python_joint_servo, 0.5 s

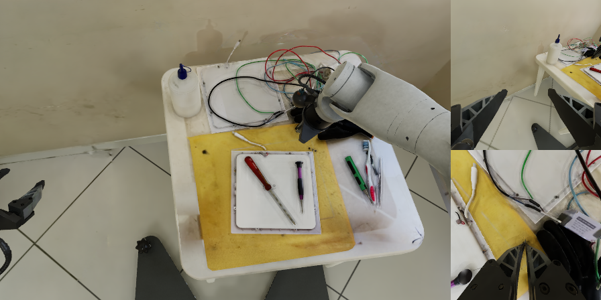R joints -16 -55 -17 -57 53 35 35, 531 -200 15, 15 21 -96, 82 -58 0, 6. L joints 104 -73 -141 -113 16 36 -81, 364 410 208, 77 -28 -58, -37 -93 -3, 82. Camera 120 25 846, 40 -3 -92, -6 -100 0
right.servo_j([-0.285, -0.968, -0.304, -0.986, 0.925, 0.613, 0.603])
right.gripper.move(0.006)
left.servo_j([1.810, -1.281, -2.468, -1.974, 0.282, 0.630, -1.421])
left.gripper.move(0.082)

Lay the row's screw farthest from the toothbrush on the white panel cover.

right.servo_j([-0.235, -0.918, -0.299, -1.073, 0.925, 0.664, 0.607])
right.gripper.move(0.000)
